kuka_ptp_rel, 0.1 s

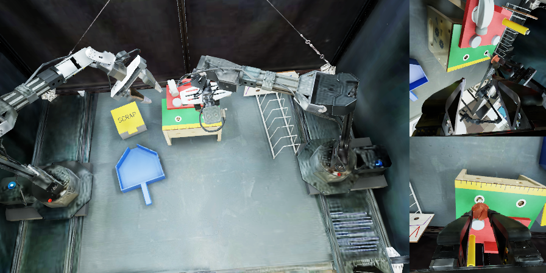R joints -24 19 -16 1 87 -120, 183 -51 191, -1 -1 -100, -13 99 -1, 23. L joints 52 -3 17 -46 61 -38, 220 110 238, -15 -69 -70, 34 -70 62, 44. Camera -287 -20 983, 42 -2 -91, -9 -100 -2

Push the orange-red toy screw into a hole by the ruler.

R: PTP_REL {A1 0.01, A2 0.29, A3 -0.01, A4 -0.05, A5 -0.04, A6 0.03}
R: GRIP(0.0)
L: GRIP(44.5)
